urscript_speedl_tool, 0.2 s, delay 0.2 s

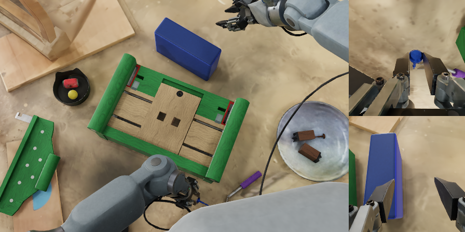R 148 971 585, -56 74 37, 55 1 83, 52. L 71 1149 50, 36 92 -16, 40 0 92, 17. Camera 1221, 0 96 27, 100 0 0

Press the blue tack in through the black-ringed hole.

speedl(in_tool([0.000, 0.000, 0.000, 0.00, 0.00, 0.00]), a=5) # right
rq_move(125) # right
speedl(in_tool([0.026, 0.097, -0.256, -0.27, 0.27, 0.55]), a=5) # left
rq_move(248) # left
